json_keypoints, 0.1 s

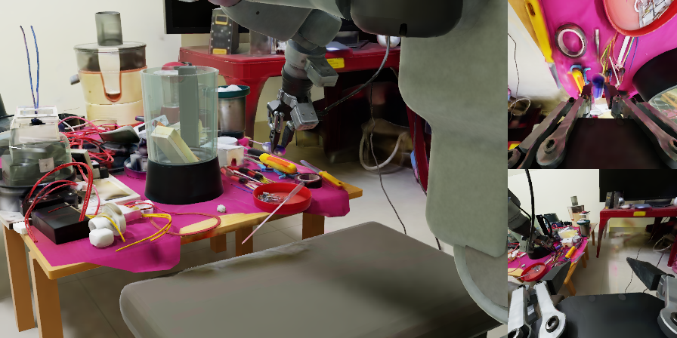R 418 -338 208, 93 24 -30, 25 -97 0, 101. L 595 -44 80, 42 -2 -91, 6 100 0, 22. Camera -410 625 398, 82 -50 -29, -52 -85 0
{"right": {"points": [306.8, -366.6, 243.4, 402.6, -279.1, 208.2, 432.9, -396.6, 207.9]}, "left": {"points": [544.0, -41.2, 188.4, 595.9, -23.0, 79.7, 593.5, -64.5, 79.6]}}

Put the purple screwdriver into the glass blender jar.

{"left": {"points": [544.9, -40.1, 200.2, 594.6, -33.2, 90.7, 594.1, -53.2, 91.1]}}
